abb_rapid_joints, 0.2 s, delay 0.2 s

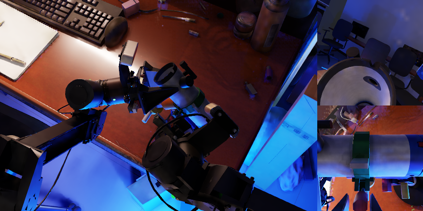R joints 61 88 79 -36 50 88, 309 -27 246, 87 3 -48, -36 -64 -69, 23. L joints -20 115 69 80 64 -55, 390 -8 269, 4 -97 22, -90 6 43, 56. Camera 2 -4 879, 48 4 -88, 2 -100 -3
T_ROB_R: MoveAbsJ [61.3,87.6,78.7,-36.4,49.6,88.2], vmax, fine, tool0;
T_ROB_R: g_MoveTo 23.4;
T_ROB_L: MoveAbsJ [-20.3,115.4,69.0,79.9,64.3,-54.9], vmax, fine, tool0;
T_ROB_L: g_MoveTo 55.8;

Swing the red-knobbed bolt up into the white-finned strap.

T_ROB_R: MoveAbsJ [62.8,89.0,78.6,-36.6,49.6,89.9], vmax, fine, tool0;
T_ROB_R: g_MoveTo 22.2;
T_ROB_L: g_MoveTo 15.4;
